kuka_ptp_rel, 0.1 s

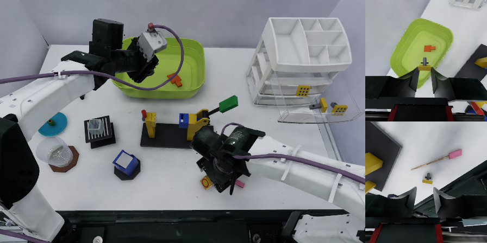R joints 52 86 56 -56 11 104, 167 -97 71, 19 -8 -98, -79 -60 -10, 49. L joints -20 107 86 -14 21 35, 484 94 189, 60 -59 -54, -79 -53 -31, 34. Camera -3 6 704, 49 -3 -87, -1 -100 3

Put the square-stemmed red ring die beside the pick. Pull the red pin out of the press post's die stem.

R: GRIP(50.4)
L: PTP_REL {A1 0.70, A2 2.29, A3 2.36, A4 -0.54, A5 -0.02, A6 -2.06}
L: GRIP(0.0)
